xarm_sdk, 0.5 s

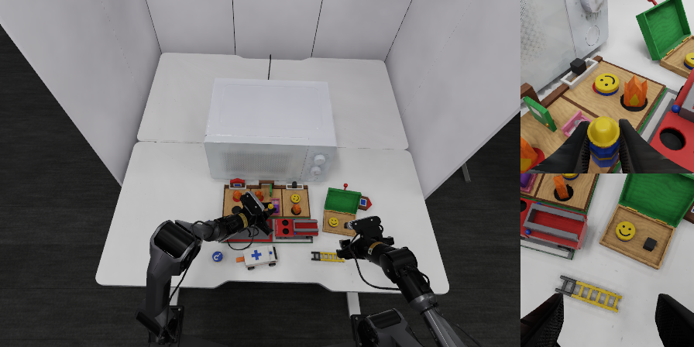R 222 -247 192, 52 15 -84, 27 -96 0, 67. L 370 -2 93, 56 -71 -43, -79 -61 -3, 20. Camera -93 47 1073, 52 -1 -85, 2 -100 2
right.set_servo_cartesian([222.5, -247.2, 192.4, -179.8, -32.4, 15.5])
right.set_gripper_position(570)
left.set_servo_cartesian([369.6, -2.2, 93.1, -176.6, -64.2, -55.4])
left.set_gripper_position(169)

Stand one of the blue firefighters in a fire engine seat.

right.set_servo_cartesian([222.4, -247.2, 192.4, -179.7, -32.4, 15.5])
right.set_gripper_position(577)
left.set_servo_cartesian([331.4, -58.7, 90.2, -179.6, -61.1, -59.1])
left.set_gripper_position(56)
